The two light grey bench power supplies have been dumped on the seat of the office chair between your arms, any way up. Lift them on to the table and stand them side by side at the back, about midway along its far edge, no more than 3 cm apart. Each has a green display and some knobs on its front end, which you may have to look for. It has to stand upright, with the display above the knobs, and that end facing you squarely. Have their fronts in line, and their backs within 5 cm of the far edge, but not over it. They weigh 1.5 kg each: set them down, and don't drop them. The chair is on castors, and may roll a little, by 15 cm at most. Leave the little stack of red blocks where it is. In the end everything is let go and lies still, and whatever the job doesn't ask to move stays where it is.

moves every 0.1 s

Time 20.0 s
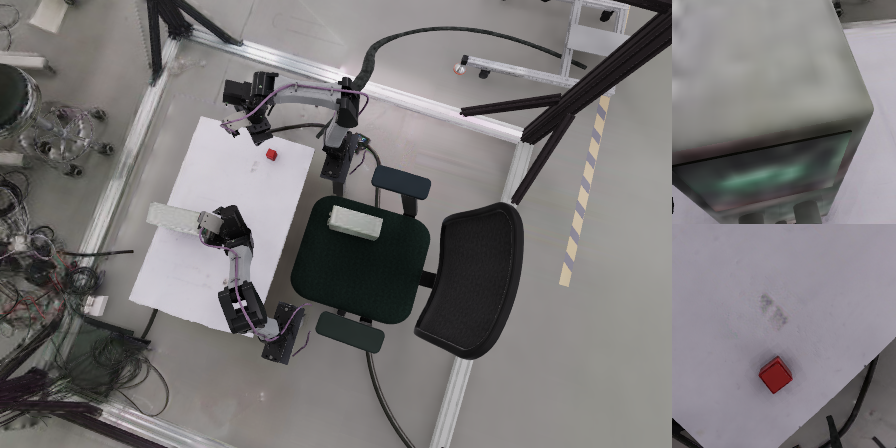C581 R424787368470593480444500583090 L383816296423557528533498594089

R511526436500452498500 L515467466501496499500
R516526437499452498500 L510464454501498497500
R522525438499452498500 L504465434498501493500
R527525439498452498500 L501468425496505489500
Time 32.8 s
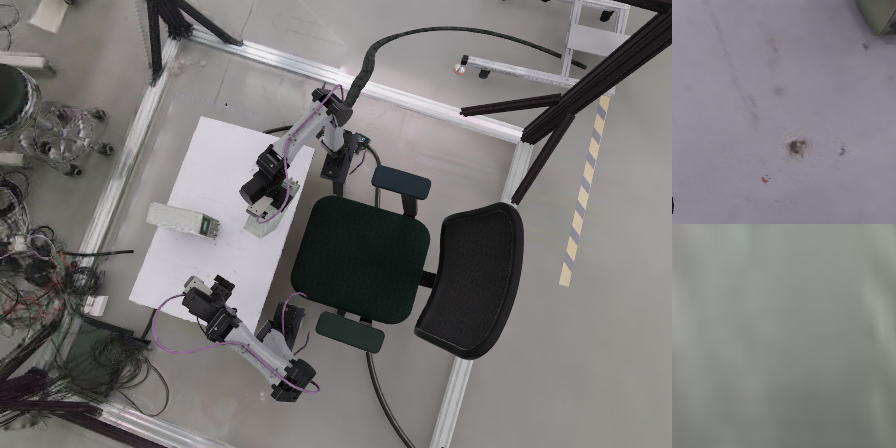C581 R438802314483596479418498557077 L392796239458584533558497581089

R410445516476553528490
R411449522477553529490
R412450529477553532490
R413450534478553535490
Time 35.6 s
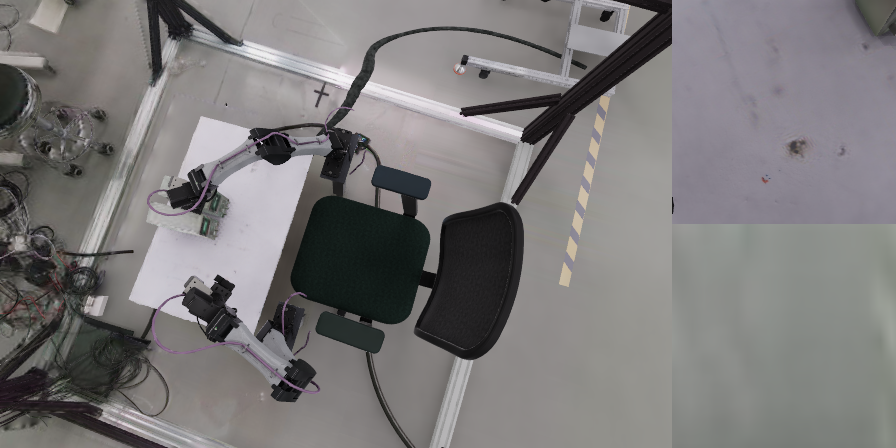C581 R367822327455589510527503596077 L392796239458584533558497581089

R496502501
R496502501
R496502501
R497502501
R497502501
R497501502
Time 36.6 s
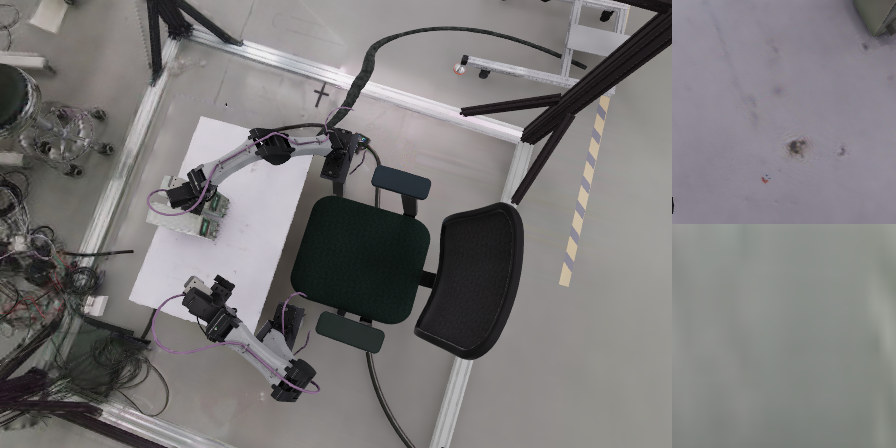C581 R367823327455589511527502596085 L392796239458584533558497581089

R507486502501500501500
R510473500
R513462498500500503500
R516453497499501504500
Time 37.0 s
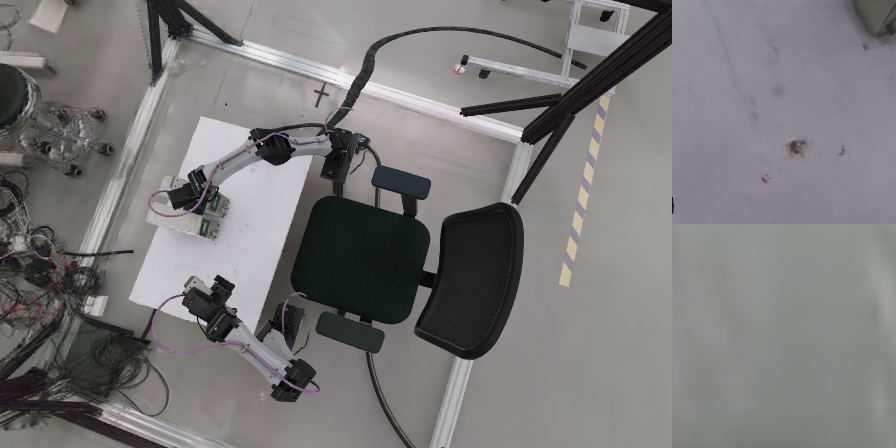C581 R370822327458590512526500596085 L392796239458584533558497581089

R517446497499501505500
R514441497498502507500
R512442497498502508500
R521445494499501512500
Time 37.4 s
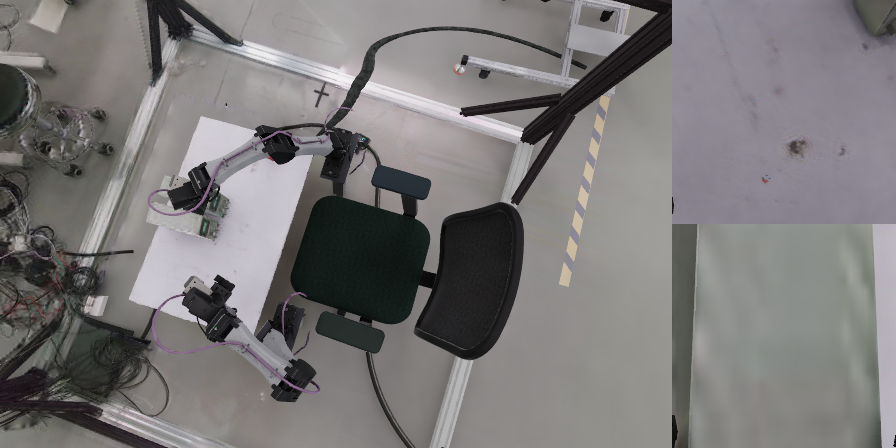C581 R374812325456589511526501596085 L392796239458584533558497581089

R531446491499499516500
R550452486501497522500
R559455482500495528500
R565462481500494530500
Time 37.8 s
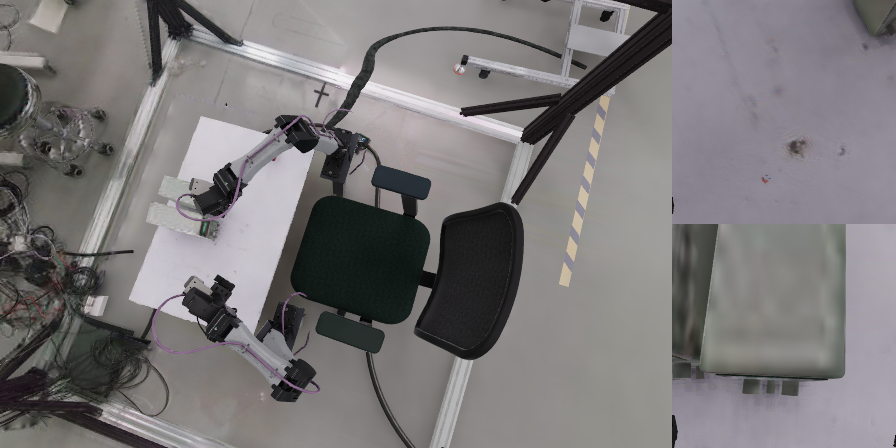C581 R394804321445583511518499598085 L392796239458584533558497581089

R564465481499494531500
R550468485498496528500
R539472489498497524500
R523476494497500519500
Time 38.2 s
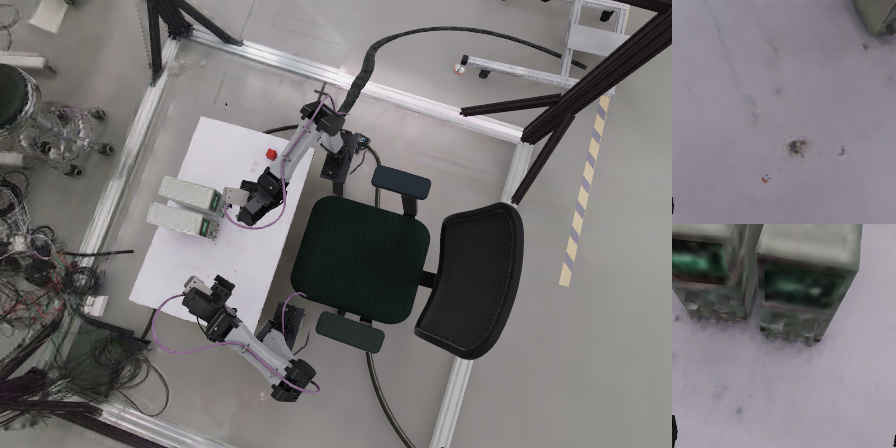C581 R414799314429570505506498600085 L392796239458584533558497581089

R516481498497501515500
R509486500497502511500
R506491501498502509500
R502491502497502507500
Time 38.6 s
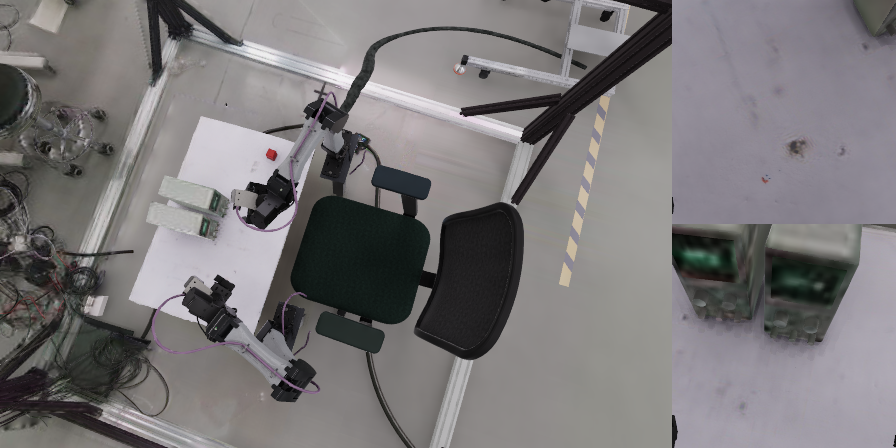C581 R418799313425566505505497600085 L392796239458584533558497581089

R500490503497502506500
R499488503496502506500
R499487503496502506500
R499488503496502506500
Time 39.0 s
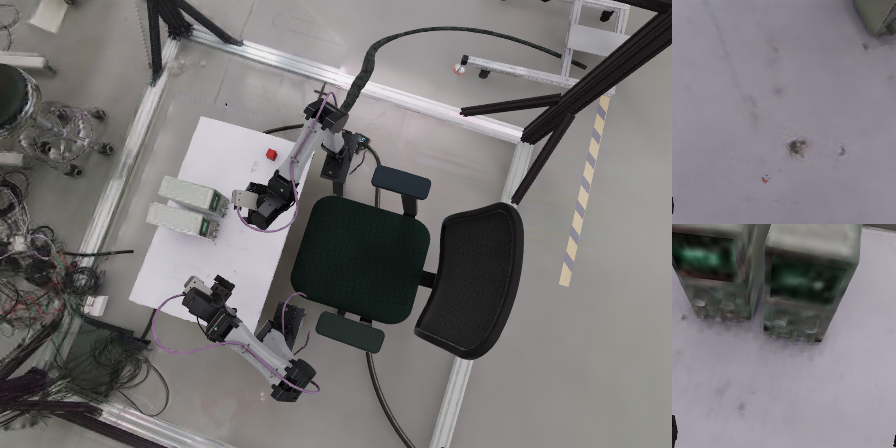C581 R418799313425565506505497600085 L392796239458584533558497581089

R499488503497502505500
R499488503496502505500
R499487502496502505500
R499488503497502505500
R499487503497502505500
R499488503497502505500
R499488502497502505500
R499488502497501505500
R500488502497501505500
R500488502497501505500
R500488502497501505500
R499488502497501505500
R499488502497501505500
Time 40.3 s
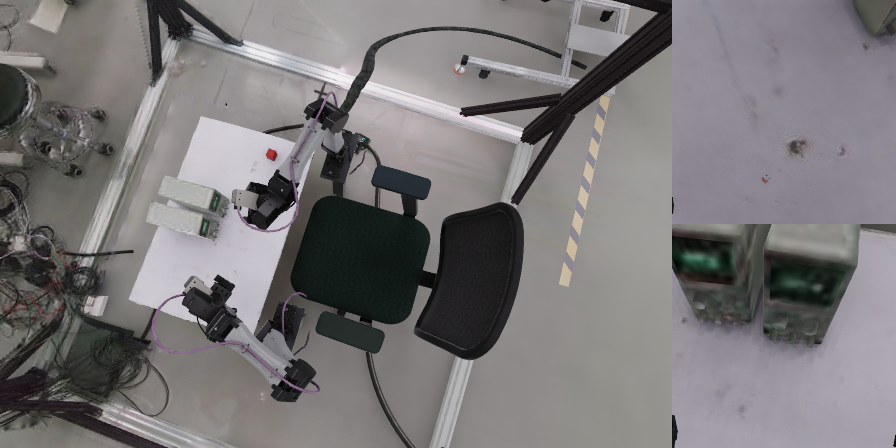C581 R418799313424565506505498600085 L392796239458584533558497581089

R499489502497501504500
R500491502497501504500
R500492502498501503500
R500492502498501503500
R500492502498501503500
R500492502498501503500
R500492502498501503500
R500492502498501503500
R500492502498501503500
R500492502498501503500
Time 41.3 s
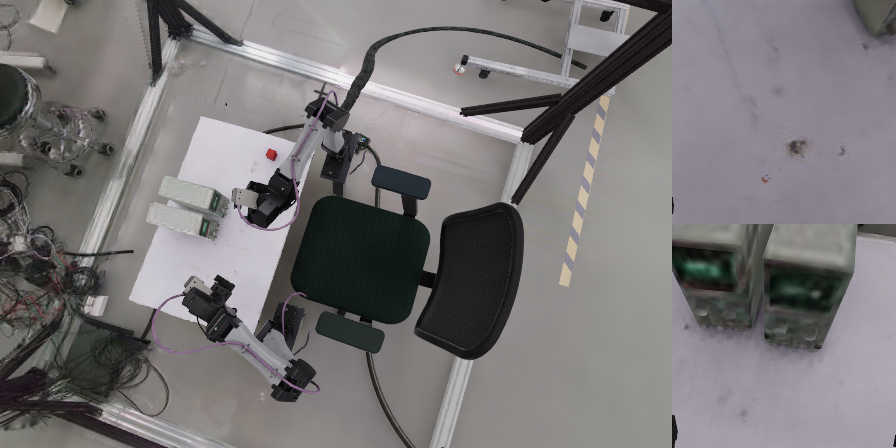C581 R418797313423563505506499600085 L392796239458584533558497581089

R500495501498501502500
hold
hold
hold
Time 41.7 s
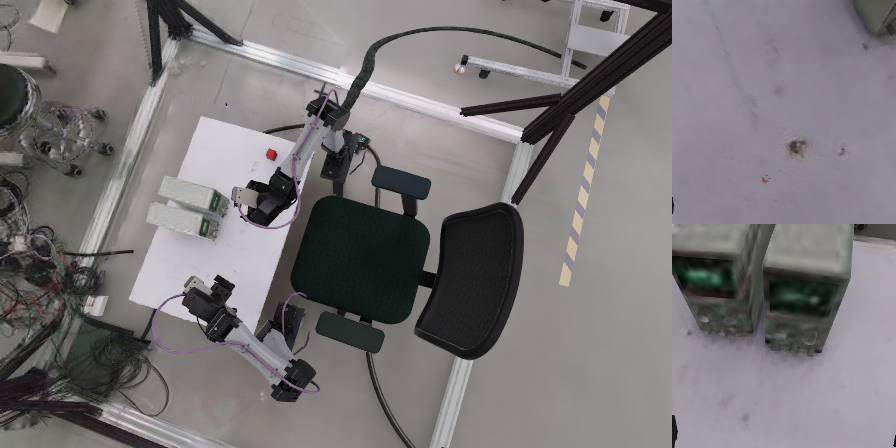C581 R418796313422562505506500600085 L392796239458584533558497581089

hold
hold
hold
hold
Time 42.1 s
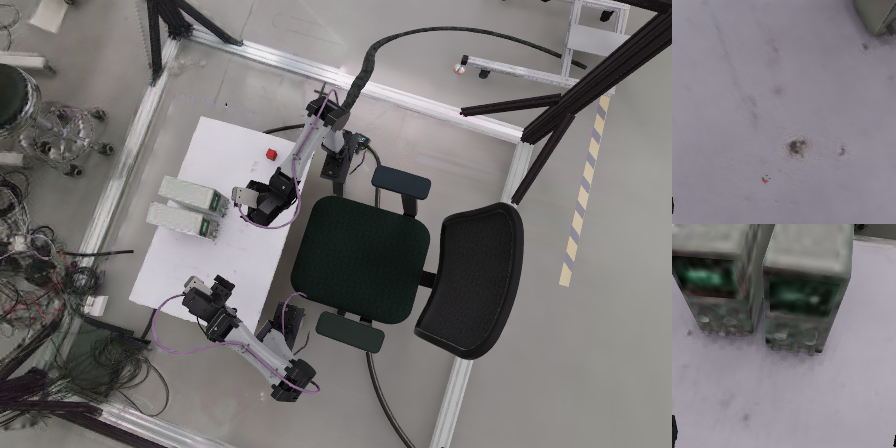C581 R418796313422562505507500600085 L392796239458584533558497581089

done
